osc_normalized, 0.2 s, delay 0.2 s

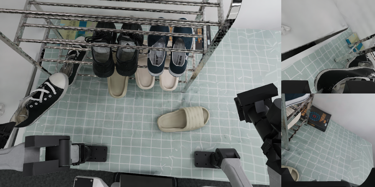R 204 -323 282, 81 -3 -59, 26 -88 40, 49. L 88 531 215, 78 21 -58, 59 -54 60, 15. Camera 23 48 915, 30 1 -96, 5 -100 0

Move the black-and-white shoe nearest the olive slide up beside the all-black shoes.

[0.000, 0.000, 0.000, 0.000, 0.000, 0.000, -0.33, -0.001, -0.008, -0.010, 0.003, 0.008, -0.003, 0.99]
